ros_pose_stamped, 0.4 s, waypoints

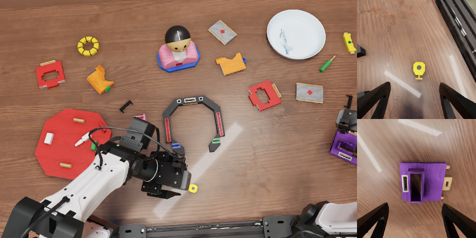R 200 -422 75, 0 -1 -100, 87 -49 1, 68. L 137 59 52, -20 -67 -72, -96 28 0, 63. Camera 30 52 850, 33 0 -94, -6 -100 -2
right_pose: {position: {x: 0.2004, y: -0.4218, z: 0.0755}, orientation: {x: 0.864, y: 0.504, z: -0.001, w: 0.004}}
right_gripper: {position: 0.0676}
left_pose: {position: {x: 0.1368, y: 0.0591, z: 0.0515}, orientation: {x: 0.556, y: -0.741, z: 0.226, w: 0.302}}
left_gripper: {position: 0.0626}

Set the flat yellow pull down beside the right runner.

right_pose: {position: {x: 0.2000, y: -0.4226, z: 0.0757}, orientation: {x: 0.864, y: 0.504, z: 0.000, w: 0.005}}
right_gripper: {position: 0.0686}
left_pose: {position: {x: 0.1309, y: 0.0570, z: 0.0499}, orientation: {x: 0.547, y: -0.743, z: 0.227, w: 0.312}}
left_gripper: {position: 0.0637}
